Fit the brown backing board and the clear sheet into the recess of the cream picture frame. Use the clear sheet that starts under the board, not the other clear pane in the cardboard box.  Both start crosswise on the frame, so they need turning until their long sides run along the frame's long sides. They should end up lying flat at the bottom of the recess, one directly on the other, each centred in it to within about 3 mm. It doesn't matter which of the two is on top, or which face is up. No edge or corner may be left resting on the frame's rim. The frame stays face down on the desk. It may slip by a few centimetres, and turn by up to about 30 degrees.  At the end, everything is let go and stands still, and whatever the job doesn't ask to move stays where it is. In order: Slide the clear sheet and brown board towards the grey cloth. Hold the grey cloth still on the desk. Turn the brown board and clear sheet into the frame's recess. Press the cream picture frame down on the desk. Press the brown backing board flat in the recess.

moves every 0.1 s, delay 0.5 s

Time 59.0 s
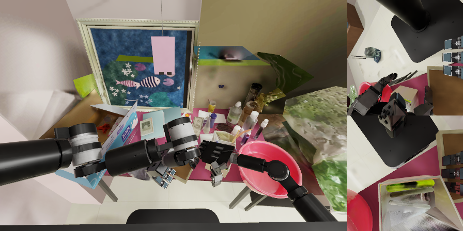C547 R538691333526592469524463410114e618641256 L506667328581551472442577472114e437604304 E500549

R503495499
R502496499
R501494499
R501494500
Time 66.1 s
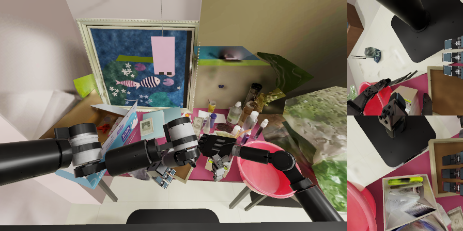C547 R538679334526592469526463411114e618641261 L506667328581551472442577472114e437604304 E500549

hold
hold
hold
hold
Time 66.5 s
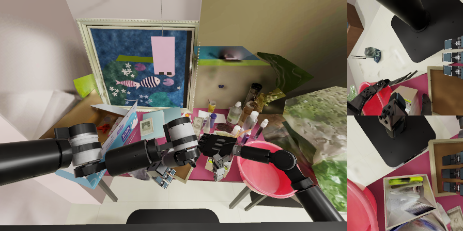C547 R538679334526592469526463411114e618641261 L506667328581551472442577472114e437604304 E500549

hold
hold
hold
hold
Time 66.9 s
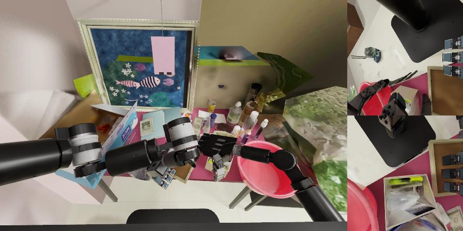C547 R538679334526591469526463411114e618641261 L506667328581551472442577472114e437604304 E500549

hold
hold
hold
hold
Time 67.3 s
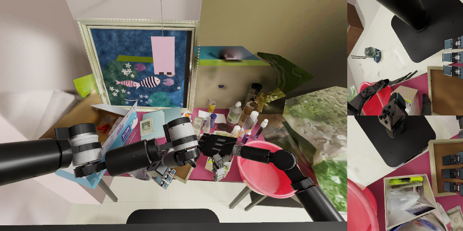C547 R538679334526591469526463411114e618641261 L506667328581551472442577472114e437604304 E500549

hold
hold
hold
hold
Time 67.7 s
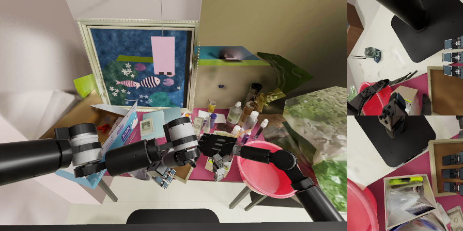C547 R538679334526591469526463411114e618641261 L506667328581551472442577472114e437604304 E500549

done
